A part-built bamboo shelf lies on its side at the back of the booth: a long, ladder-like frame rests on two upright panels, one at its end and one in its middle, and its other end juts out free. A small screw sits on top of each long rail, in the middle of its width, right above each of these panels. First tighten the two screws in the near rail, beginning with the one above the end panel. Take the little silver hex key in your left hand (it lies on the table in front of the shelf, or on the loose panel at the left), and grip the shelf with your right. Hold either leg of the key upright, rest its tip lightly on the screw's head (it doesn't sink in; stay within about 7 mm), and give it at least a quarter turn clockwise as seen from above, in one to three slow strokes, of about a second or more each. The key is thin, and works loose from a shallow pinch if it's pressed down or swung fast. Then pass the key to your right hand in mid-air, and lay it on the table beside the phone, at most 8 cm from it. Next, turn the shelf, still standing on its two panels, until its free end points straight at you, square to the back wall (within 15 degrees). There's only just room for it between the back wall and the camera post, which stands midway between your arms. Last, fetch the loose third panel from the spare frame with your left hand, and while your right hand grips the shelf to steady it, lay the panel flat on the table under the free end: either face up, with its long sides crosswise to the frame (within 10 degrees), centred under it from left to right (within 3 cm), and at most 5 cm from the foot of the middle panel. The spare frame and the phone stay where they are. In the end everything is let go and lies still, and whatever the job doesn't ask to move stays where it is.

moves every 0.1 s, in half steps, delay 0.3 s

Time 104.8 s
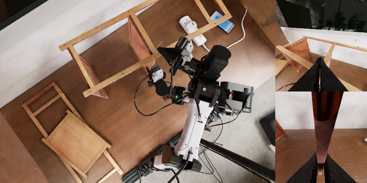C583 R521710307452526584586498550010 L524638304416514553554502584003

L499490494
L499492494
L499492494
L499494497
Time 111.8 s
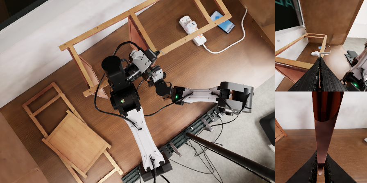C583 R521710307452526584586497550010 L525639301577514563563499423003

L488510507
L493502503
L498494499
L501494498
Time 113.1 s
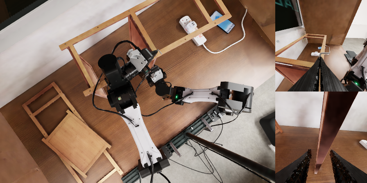C583 R522710307455526585586487550045 L523640302579512560561498421003

R496496488489500519500 L531468432494496491498
R502490472488494518500 L532484427496496492498
R506486456487488520500 L533510426496496492498
R502478451487488520500 L529522435492496490498
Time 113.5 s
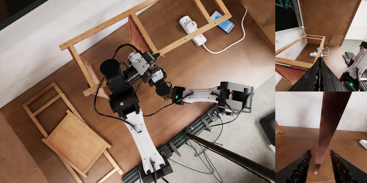C583 R522710307455526585586488549045 L526636297578511561562496422003

R492468447483476525500 L526534440494496491498
R492466444479466524500 L522548442495494489498
R491472448479466524500 L518550452492494490498
R486466449478462526500 L512560460491494489498
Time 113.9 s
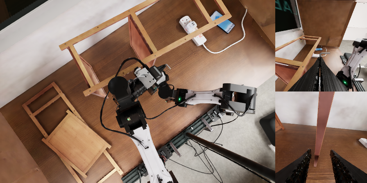C583 R525712303452528583584487553045 L530637287578508562562497422003

R487468451477458523500 L509568465494494491498
R488468456478462522500 L506566470492494490498
R490460457477460523500 L503570473492494490498
R497456457477456523500 L503574473498494492498
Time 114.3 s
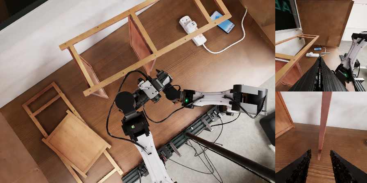C583 R527710297440531573576493565045 L533645280578505563563498422003

R496462463479464520500 L504558476496494492498
R496458459481460521500 L503546481493496493498
R502458453479454520500 L503530485501496498498
R511450455481448521500 L502522487
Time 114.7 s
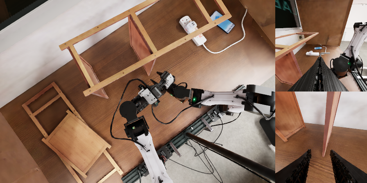C583 R529706293427532560564501577045 L533657277577502564564499423003

R512440450482444524500 L502516489497496498498
R511438447483442522500 L501510491495496497498
R513442444483440522500 L503508492495496497498
R513438444487438523500 L503508492495496497498
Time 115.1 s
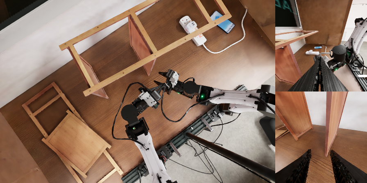C583 R532700291416529545549508587045 L533661276576500565565501424003

R518440445487438523500 L503508492495496497498
R521440444491438521500 L502504494
R523440443492438519500
R522440445495438518500
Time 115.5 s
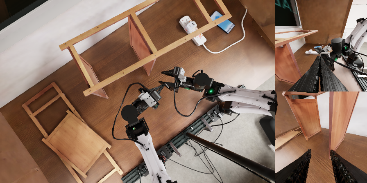C583 R535692289405522524527513595045 L534662275576501565565499424003

R523434448497438519500
R519426450500438522500
R517416453503438524500
R515416457504440522500
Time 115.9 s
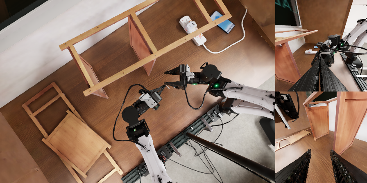C583 R539687286401516502504514599045 L534662274576501565565498424003

R515426460505440518500
R511434462504442515500
R509438465504444512500
R498444467502450511500
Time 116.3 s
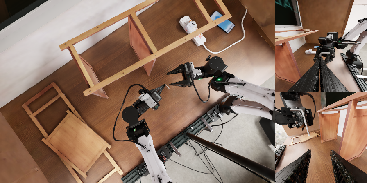C583 R542680284402508482483509598045 L534662275575501566566498425003

R490450472503458509500
R479460474499470504500
R475466476498480503500
R476472474494486501500
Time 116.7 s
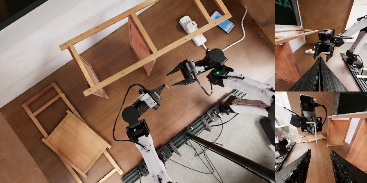C583 R541672281409503459459502591045 L534662275575501566566498425003

R478476476493488500500
R477476480494492498500
R478474483494492498500
R478476486493494500500
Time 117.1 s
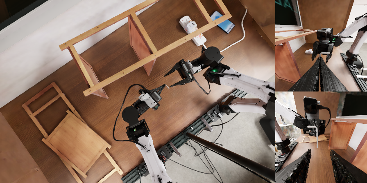C583 R538671279412502453453499588045 L534662275575501566566498425003

R482478488493496500500
R483480486492494497500
R483480482492492497500
R486478486491492499500
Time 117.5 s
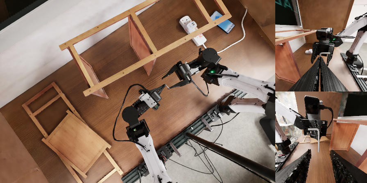C583 R536670277413502451451498587045 L534662275575501566566498425003

R489478491493494500500
R492478494493494500500
R493478493492494497500
R493478493492494497500
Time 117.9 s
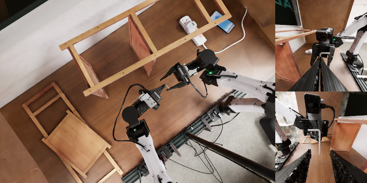C583 R534670275413502450450498587045 L534662275575501566566498425003

R493476493491494499500
R496482492492496497500
R499492494492496497500
R501496496495496497500
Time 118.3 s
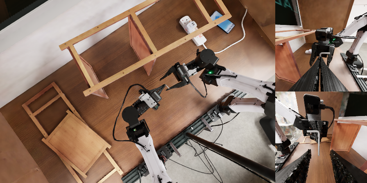C583 R534669276413502450450498587045 L534662275575501566566498425003

R502498497
hold
hold
hold
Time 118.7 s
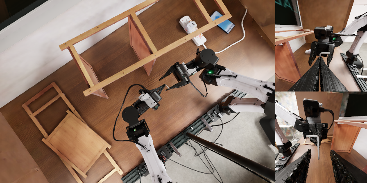C583 R533667275414501449449500586045 L534662275575501566566498425003

hold
hold
hold
hold
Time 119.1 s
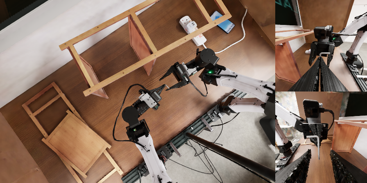C583 R533667275414501449449501586045 L534662275575501566566498425003

R502504497500500500481
R504508493500500500481
R504510493500502500491
R504510493
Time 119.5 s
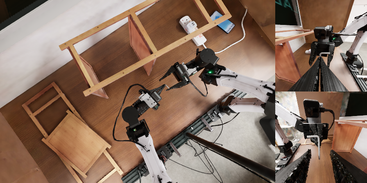C583 R533668275414501448448502586041 L534662275575501566566498425003

R506510494
R506510494
R506510494
R505508496
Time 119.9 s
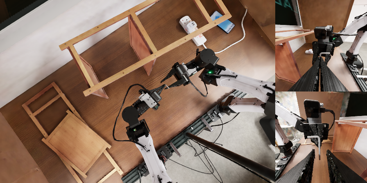C583 R533667275414501448448501586027 L534662275575501566566498425003

R505502496
hold
hold
hold
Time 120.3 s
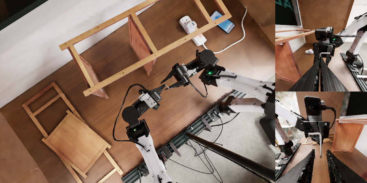C583 R534669274415501448448502585027 L534662275575501566566498425003

hold
hold
hold
hold
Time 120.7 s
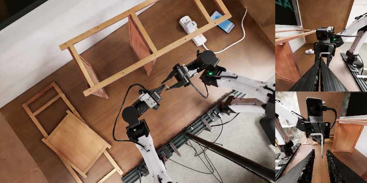C583 R534669273415501448448501586027 L534662275575501566566498425003

hold
R500500500500498500473
R500500500500498500473
R500500500500498500493
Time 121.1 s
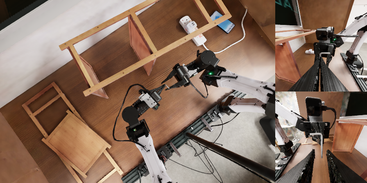C583 R534669274414501449449502586027 L534662275575501566566498425003

hold
hold
hold
hold
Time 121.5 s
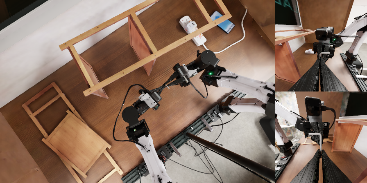C583 R534669274414501449449501586003 L534662274576501565565497424003

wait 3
L499500502502500501540
L499500502502500501540
L499500502500500500526
L500500500500500500505
R498500503
R498500503
R498498503
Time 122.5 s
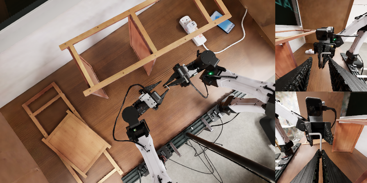C583 R534669273415501448448502586003 L534662275575501566566498425044

R498498503
R498498503
R498498503
R506496509503506502498 L495500497
R515496517503508502498 L489500495499498497500
R533502534504522501498 L477504492498486496500
R551506549505532496498 L466512489492476494500
R565518553504542493498 L465520495488464492500
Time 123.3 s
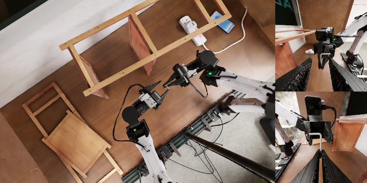C583 R534669274414501448448502586003 L534662275575501566566499425045

R564526560506546492498 L468526505488454492500
R544526542506536492498 L474522509491464492500
R544532546505536489498 L477528516488462492500
R552536552506540487498 L482536519487458491500
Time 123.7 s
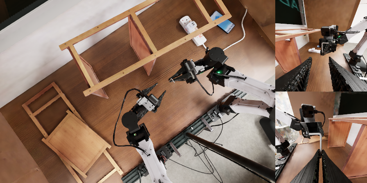C583 R542669281408504462462504592003 L530664273567501574574496433045

R544532542506534492498 L488528514490468493500
R544532542507534490498 L486532517488464492500
R551540549501538484498 L487538520488460492500
R544536542503532485498 L491530513490468493500
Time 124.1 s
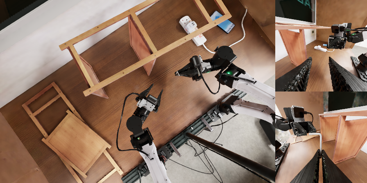C583 R549672289403510479480506598003 L528670274552504585585491448045

R548534544507532486498 L486532514490464493500
R554540548505536482498 L486536517489460495500
R545536540504530486498 L490532515490466493500
R549536542506532484498 L484534516489462495500
